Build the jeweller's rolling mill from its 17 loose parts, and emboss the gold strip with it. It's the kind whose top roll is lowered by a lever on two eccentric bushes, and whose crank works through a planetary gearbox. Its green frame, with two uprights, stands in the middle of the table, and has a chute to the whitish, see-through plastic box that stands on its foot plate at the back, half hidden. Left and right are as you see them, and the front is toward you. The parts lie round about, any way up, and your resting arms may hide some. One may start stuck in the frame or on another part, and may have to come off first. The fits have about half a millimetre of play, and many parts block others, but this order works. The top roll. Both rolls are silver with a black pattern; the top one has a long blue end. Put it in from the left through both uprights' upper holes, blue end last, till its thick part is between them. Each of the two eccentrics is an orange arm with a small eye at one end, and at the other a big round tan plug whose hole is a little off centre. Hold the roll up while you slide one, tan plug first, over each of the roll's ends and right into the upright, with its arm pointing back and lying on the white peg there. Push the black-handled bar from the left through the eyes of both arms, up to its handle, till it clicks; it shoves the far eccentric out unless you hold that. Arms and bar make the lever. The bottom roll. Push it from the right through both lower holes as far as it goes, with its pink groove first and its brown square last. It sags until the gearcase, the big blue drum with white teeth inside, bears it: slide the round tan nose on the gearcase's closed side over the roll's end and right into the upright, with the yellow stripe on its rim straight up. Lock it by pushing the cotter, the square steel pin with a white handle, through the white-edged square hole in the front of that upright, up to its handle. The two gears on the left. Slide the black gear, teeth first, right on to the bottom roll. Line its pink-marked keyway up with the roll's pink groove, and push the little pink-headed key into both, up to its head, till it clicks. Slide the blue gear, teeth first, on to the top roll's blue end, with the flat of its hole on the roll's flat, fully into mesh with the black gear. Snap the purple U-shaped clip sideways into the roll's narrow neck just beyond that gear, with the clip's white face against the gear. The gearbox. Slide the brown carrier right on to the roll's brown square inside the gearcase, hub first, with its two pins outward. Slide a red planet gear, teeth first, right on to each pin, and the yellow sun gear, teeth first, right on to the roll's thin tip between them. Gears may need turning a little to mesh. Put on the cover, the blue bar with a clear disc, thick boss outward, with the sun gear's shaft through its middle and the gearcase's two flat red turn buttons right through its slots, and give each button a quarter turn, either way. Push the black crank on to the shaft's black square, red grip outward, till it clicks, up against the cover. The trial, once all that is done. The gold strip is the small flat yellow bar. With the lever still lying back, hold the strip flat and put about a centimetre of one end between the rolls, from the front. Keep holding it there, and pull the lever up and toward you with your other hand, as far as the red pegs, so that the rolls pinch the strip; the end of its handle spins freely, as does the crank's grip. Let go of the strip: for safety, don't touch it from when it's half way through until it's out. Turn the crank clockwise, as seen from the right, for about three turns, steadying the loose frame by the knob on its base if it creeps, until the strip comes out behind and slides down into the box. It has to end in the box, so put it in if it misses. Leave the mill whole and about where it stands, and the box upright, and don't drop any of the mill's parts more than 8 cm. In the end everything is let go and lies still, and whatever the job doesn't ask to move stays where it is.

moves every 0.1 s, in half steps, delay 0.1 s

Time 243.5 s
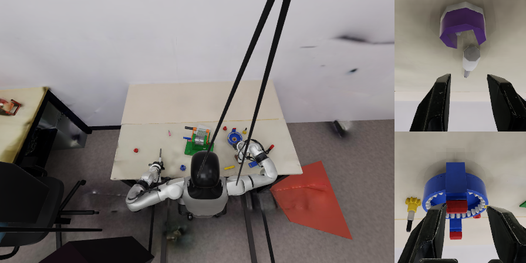C562 R560757367496587549400498494036e585716307 L434772345501576565400502499031e425712276

R514504502500506498500
R514504502500506498500
R514504502500506500500
R514504502500506500500
R514504502500506498500
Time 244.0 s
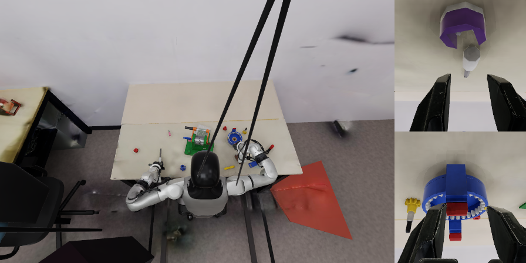C562 R560757367495587549400498494036e585716307 L434772345501576565400502499031e425712276

R514504502500508498500
R514504502500508498500
R512504502500506500500
R512504500
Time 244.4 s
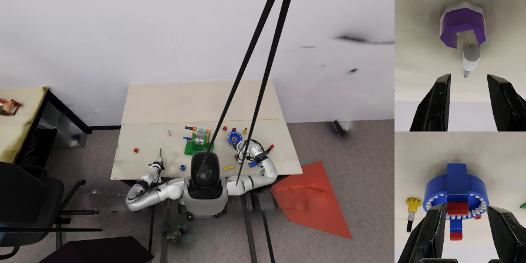C562 R560757367496587550400499494036e585716307 L434772345501576565400502499031e425712276

R512504500
R514504500498506500500
R514504500498506498500
R516502503500508498500
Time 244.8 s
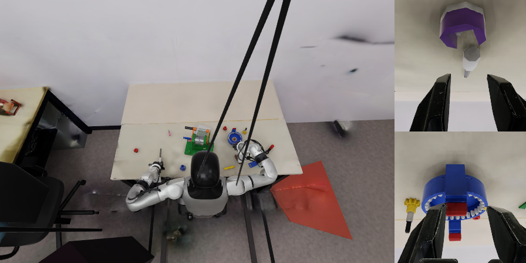C562 R560757367495587549400498494036e585716307 L434772345501576565400502499031e425712276

R514504502500508500500
R512504500500506500500
R512504500
R512504500498506500500
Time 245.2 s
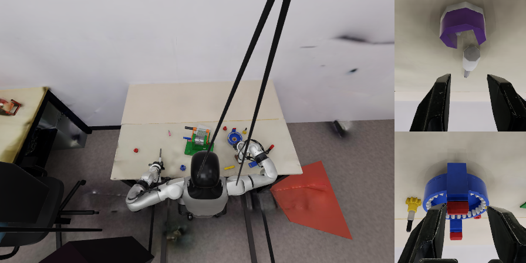C562 R560757367496587550400499494036e585716307 L434772345501576565400502499031e425712276

R514504500500506498500
R514504500500506500500
R512504500500506500500
R514502502500508498500
R516502503500508498500
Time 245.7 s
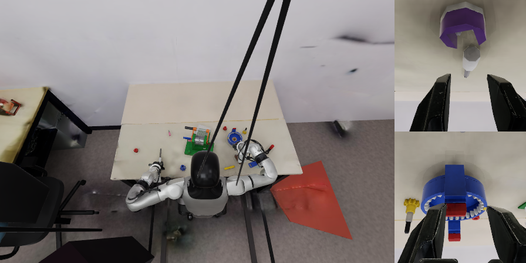C562 R560757367495587549400498494036e585716307 L434772345501576565400502499031e425712276

R514502502500508498500
R512504500500506500500
R512504500
R515518509498508500500
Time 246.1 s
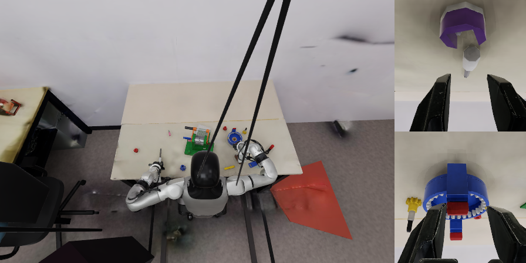C562 R560757367496587550400499494036e585716307 L434772345501576565400502499031e425712276

R519528518498510500500
R523536520498510498500
R524530512499508496500
R520524512501506496500
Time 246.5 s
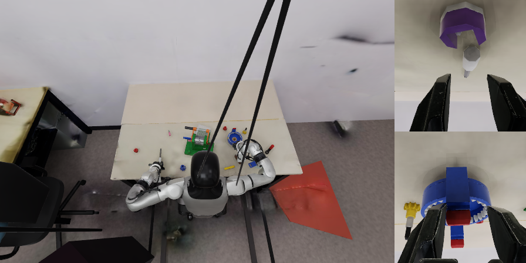C562 R560762370496587549400498496036e584719309 L434772345501576565400502499031e425712276

R516520511500506498500
R516520511500506498500
R516520511500506498500
R516518511500506498500
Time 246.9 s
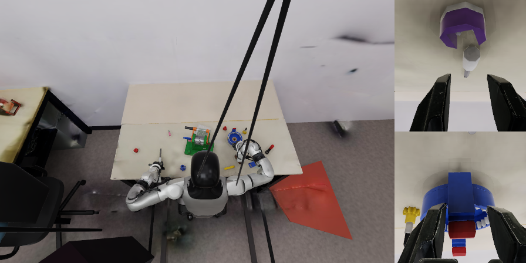C562 R561764371496587549400498496036e583721310 L434772345501576565400502499031e425712276

R514518511500506498500
R515514507500506498500
R515510505500506498465
R516506503500506498465
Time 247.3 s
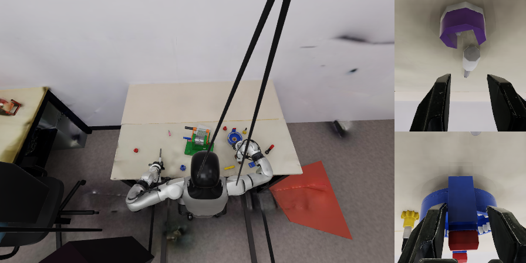C562 R561766372496587549400498496022e583722310 L434772345501576565400502499031e425712276

R514506502500506498478
R512506502500506498479
R512506502500506498479
R512504500
R512506500
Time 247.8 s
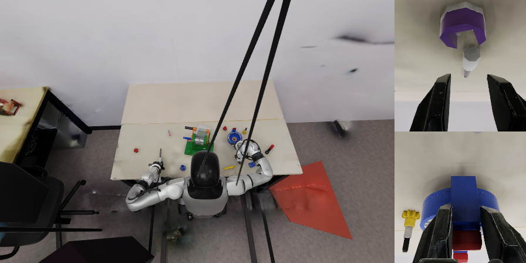C562 R561766372497587549400498496022e583722310 L434772345501576565400502499031e425712276

R512506500
R512504500
R512504500
R512506500
R512504500
R512504500
R512506500
R512506500
R512504500
R512504500
R512506500
R512506500
R512506500
R512504500
R512506500
R512506500
R512504500
R512504500
R512506500
R512504500
R512504500
R512506500
R512506500
R512492500
R512478500
R510468500500504500490
R510462504502504500490
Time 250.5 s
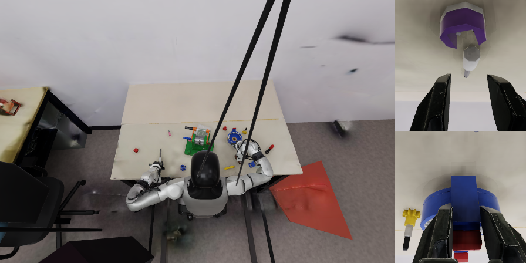C562 R561764372497587548400499496022e583721310 L434772345501576565400502499031e425712276

R499472496503506519490
R488484490504508535490
R480490484506510546490
R475486490508510548490
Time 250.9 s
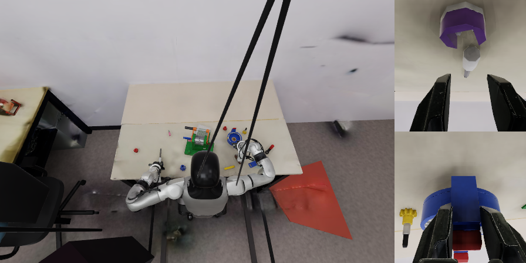C562 R558762369484586548401483497022e585719307 L434772345501576565400502499031e425712276

R475482494510510548490
R475482494510510548490
R477482492510510548490
R479480494510512546490
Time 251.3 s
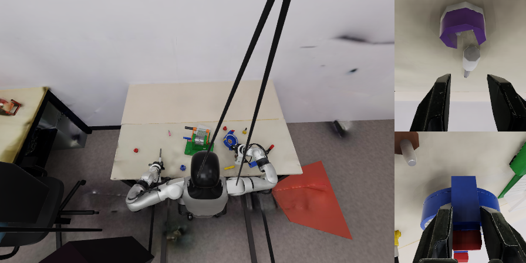C562 R553762365464579550409459500022e586721301 L434772345501576565400502499031e425712276

R479482494510512546490
R477484494510510548490
R477484492510510550490
R479484492510510548490
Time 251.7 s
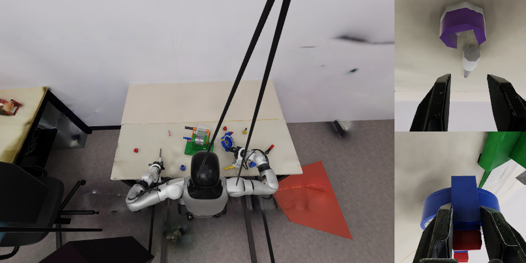C562 R547760362443562554427431502022e586724294 L434772345501576565400502499031e425712276

R481488491508510546490
R482488489508510546490
R482490487506510546490
R482492487506510546490
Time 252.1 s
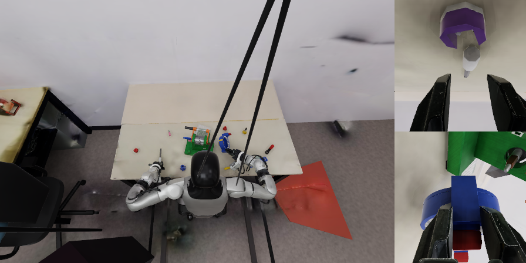C562 R542759359430541558451413502022e584729288 L434772345501576565400502499031e425712276

R484494487506510546490
R485498483504510545490
R485502481503508543490
R485504481502508537490
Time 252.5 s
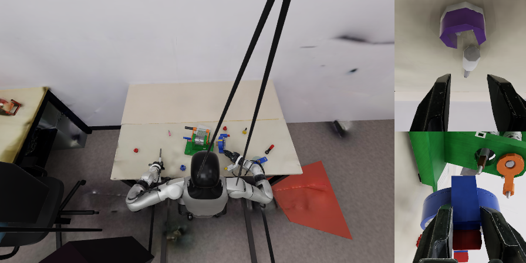C562 R538757356424518563477403500022e581735285 L434772345501576565400502499031e425712276

R491506484501506529490
R496506487499506518490
R498506489497504516490
R496506489499504518490
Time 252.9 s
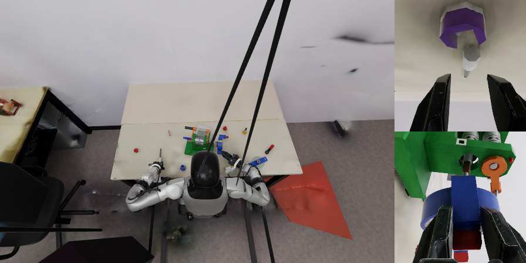C562 R536756355424507564490401499022e579738283 L434772345501576565400502499031e425712276

R492506486498504524490e482520485
R491508484498506524490
R496508487497504516490
R503506492499504506490
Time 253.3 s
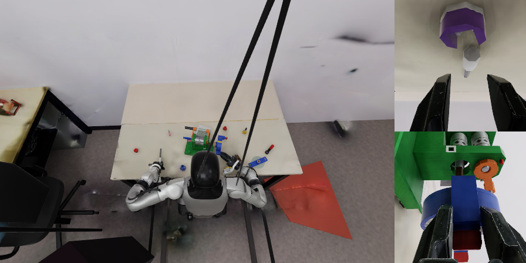C562 R534756353424496565504400498022e576741281 L434772345501576565400502499031e425712276

R505508493
R505506495
R503508494
R503506494
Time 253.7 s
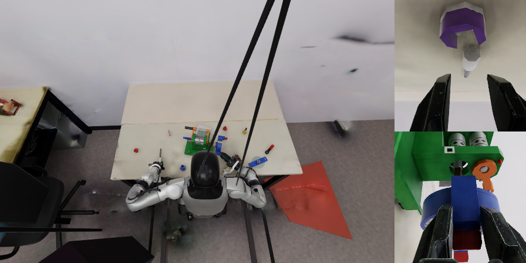C562 R534756353425496565504400498022e576742281 L434772345501576565400502499031e425712276

R503506494
R503506494
R503508494
R505508495
R503506494
R501506494
R501506496
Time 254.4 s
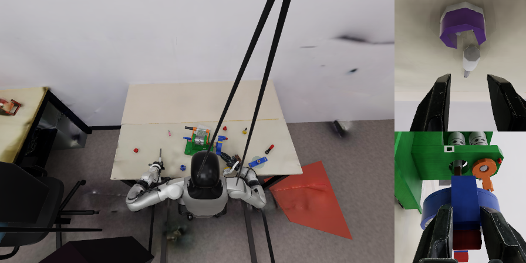C562 R534757353425495566504400498022e575742281 L434772345501576565400502499031e425712276

R501506496
R501506496
R501506496
R501506496
R501504496
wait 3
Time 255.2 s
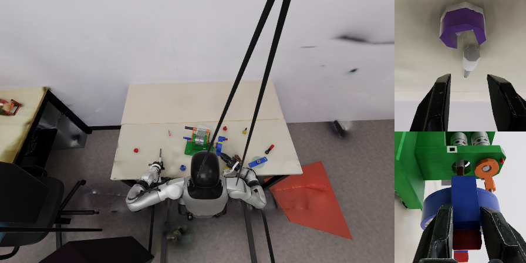C562 R534757352425496566504400499022e576741280 L434772345501576565400502499031e425712276

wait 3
R504498501
R506498501
R504498501
hold
R498500502
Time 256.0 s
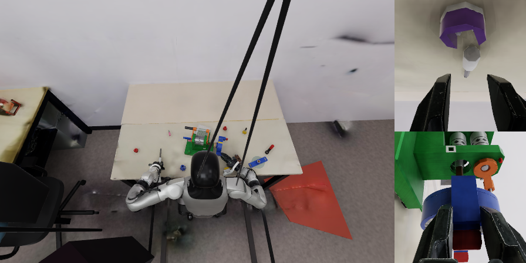C562 R534757352425496566504400498022e576741280 L434772345501576565400502499031e425712276

R491500503
R487500504
R485500504
R483500503
R485498506
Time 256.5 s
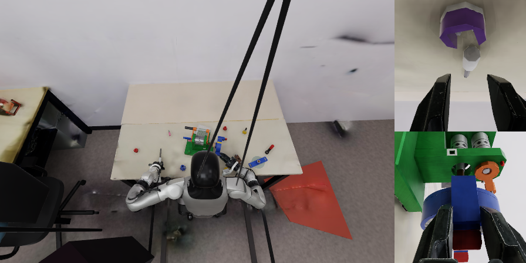C562 R533757352425496566504400499022e575742280 L434772345501576565400502499031e425712276

R483498505
R483498505
R483498503
R485498504
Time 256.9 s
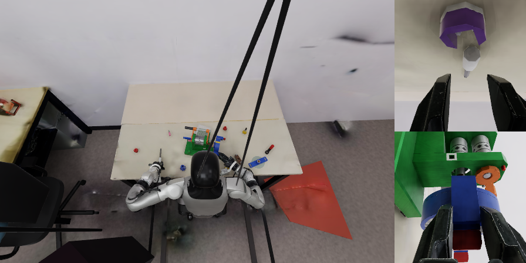C562 R530757353425496567504400499022e574743280 L434772345501576565400502499031e425712276

R485498504
R485498504
R483496503500498498490
R481496505
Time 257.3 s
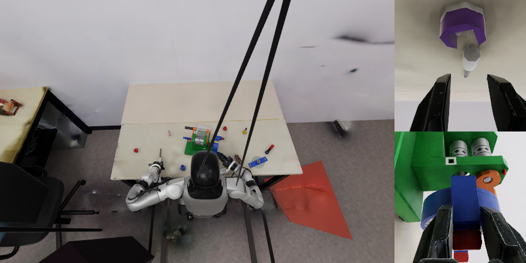C562 R528757353425497567504400499022e573744280 L434772345501576565400502499031e425712276

R483494503
R483494503500500498490
R483494505
R485494504
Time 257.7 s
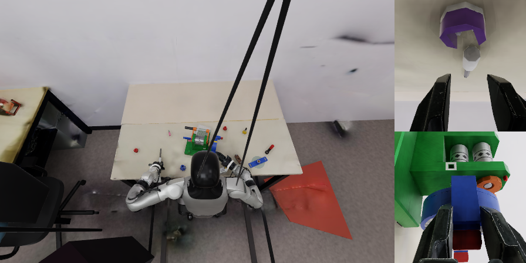C562 R526756354425498566502400499022e572745281 L434772345501576565400502499031e425712276

R485496504
R487496504
R485498504
R486498502
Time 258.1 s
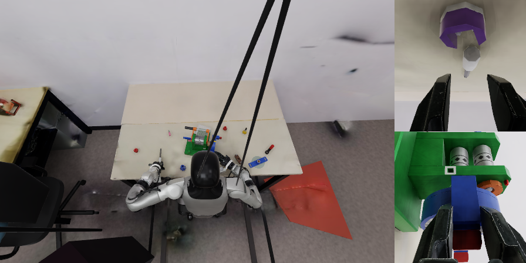C562 R524756354425498567502400500022e572746281 L434772345501576565400502499031e425712276

R483498503
R481498503
R481498503
R479498503
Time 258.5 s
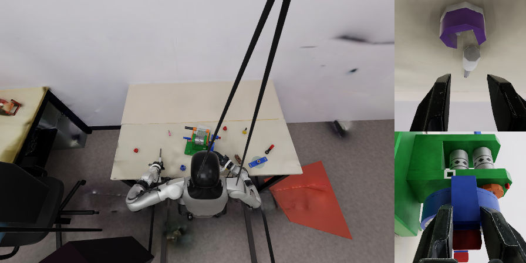C562 R523756355426498567503400500022e571746281 L434772345501576565400502499031e425712276

R500500500500500500490
R500500500
hold
hold
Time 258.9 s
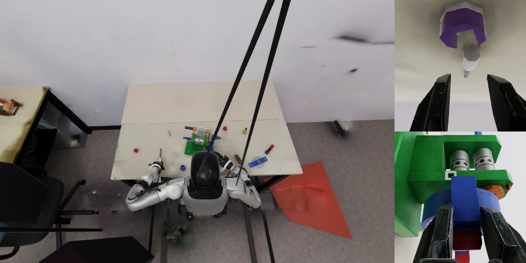C562 R522756354426498567503400500022e571746281 L434772345501576565400502499031e425712276

hold
R498496500500496500490
R498492498498492500490
R492494499498492500490
R487494502
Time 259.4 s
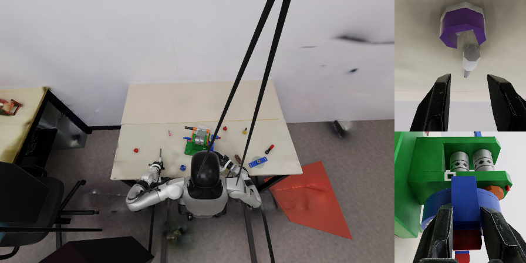C562 R522756354424499565502400501022e571746282 L434772345501576565400502499031e425712276

R483496503
R481498503
R482496501
R480496501
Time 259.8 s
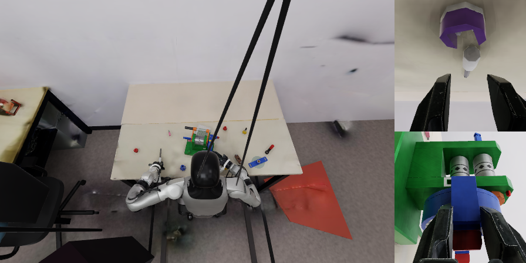C562 R520756355424499564502400501022e570747283 L434772345501576565400502499031e425712276

R484496499
R488496498
R492498499
R492496499
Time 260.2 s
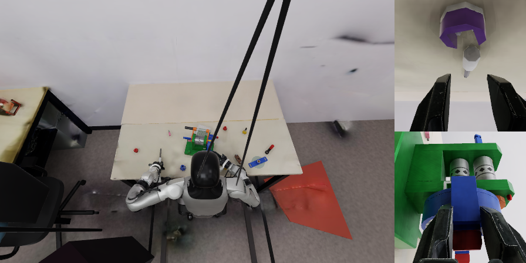C562 R519756355424499565502400502022e570747283 L434772345501576565400502499031e425712277

R492496499
R492498499
R492496499
R492496499
R494498499 L498512510
R496498501 L495520515502500500500
R498498502500500500490 L493526519504500501500
L492524509
R498496502 L497520508
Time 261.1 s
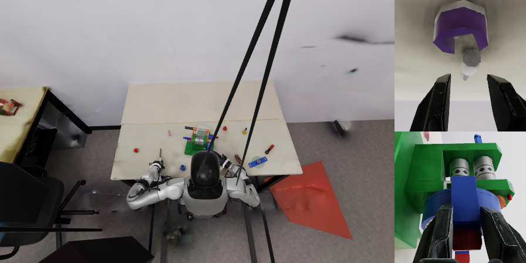C562 R519756355424499565502400501022e570747283 L434775348500575566400501499031e424714279

R498496502 L497516506e497500518
R498496502 L498514510e497498520
L498514510
R498498502 L498514512
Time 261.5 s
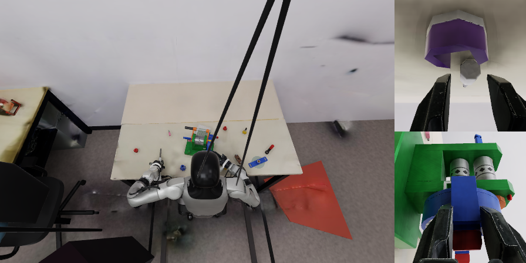C562 R519756355424500565502400502022e570747283 L434777349501575566400501500031e424715282

R498498502 L499514508
L497510504500500500470
L498506500500500500470
L498502500500500500484
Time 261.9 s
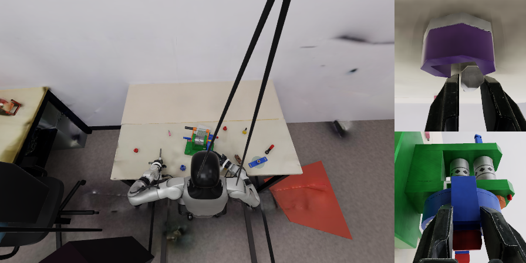C562 R519756355424500565502400502022e570747283 L433779350501575566400502499016e424717283

L498502500500500500486
R498498502 L498502500500500500486
R498498502 L498502500500500500486
R498498502
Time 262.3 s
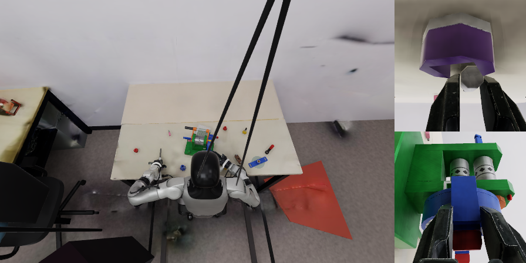C562 R519756355424500565502400502022e570747283 L433779350501575566400502499016e424717283

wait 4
R498498502
hold
hold
L502476498
L502450498
R498498502 L518444489501504482490
